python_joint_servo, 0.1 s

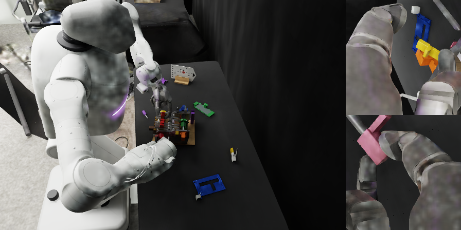R joints 97 -76 -32 114 75 -59 -17, 302 -210 96, 50 61 -62, 83 -15 53, 12, tips -41 -84 194, -41 -104 194, -24 -78 97, -5 -82 91, 16 -87 80. L joints 72 -51 -11 117 -26 -21 -24, 300 2 178, -27 -87 -42, 57 21 -79, 48, tips -50 67 199, -48 124 199, -25 77 99, -5 79 94, 14 83 85. Camera 259 -829 1058, 8 68 -73, 99 -12 0
right.servo_j([1.688, -1.327, -0.567, 1.995, 1.315, -1.038, -0.303])
right.gripper.move(0.012)
right.move_thumb(-0.041, -0.084, 0.194)
right.move_index(-0.041, -0.104, 0.194)
right.move_middle(-0.024, -0.078, 0.097)
right.move_ring(-0.005, -0.082, 0.091)
right.move_little(0.016, -0.087, 0.080)
left.servo_j([1.263, -0.896, -0.190, 2.049, -0.458, -0.367, -0.425])
left.gripper.move(0.048)
left.move_thumb(-0.050, 0.067, 0.199)
left.move_index(-0.048, 0.124, 0.199)
left.move_middle(-0.025, 0.077, 0.099)
left.move_ring(-0.005, 0.079, 0.094)
left.move_little(0.014, 0.083, 0.085)

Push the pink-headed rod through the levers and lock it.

right.servo_j([1.767, -1.302, -0.657, 1.991, 1.323, -1.019, -0.313])
right.gripper.move(0.000)
left.servo_j([1.262, -0.890, -0.186, 2.054, -0.443, -0.386, -0.439])
left.gripper.move(0.049)
